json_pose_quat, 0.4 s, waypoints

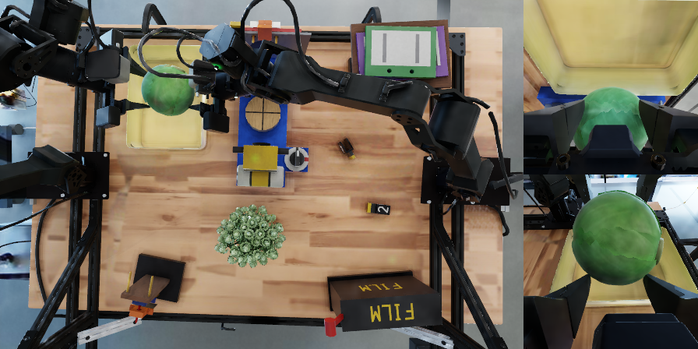R 178 151 139, 2 80 -60, 100 -2 0, 57. L 179 257 144, -1 -57 -82, 100 0 -2, 59. Camera -14 -5 737, 3 2 -100, 2 -100 -2
{"right": {"position": [0.178, 0.151, 0.139], "rotation": [0.313, -0.639, -0.625, -0.320], "gripper": 0.057}, "left": {"position": [0.179, 0.257, 0.144], "rotation": [0.205, 0.673, 0.677, -0.216], "gripper": 0.059}}

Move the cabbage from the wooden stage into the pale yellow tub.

{"right": {"position": [0.178, 0.166, 0.146], "rotation": [0.316, -0.634, -0.624, -0.330], "gripper": 0.056}, "left": {"position": [0.179, 0.266, 0.146], "rotation": [0.206, 0.672, 0.678, -0.216], "gripper": 0.058}}
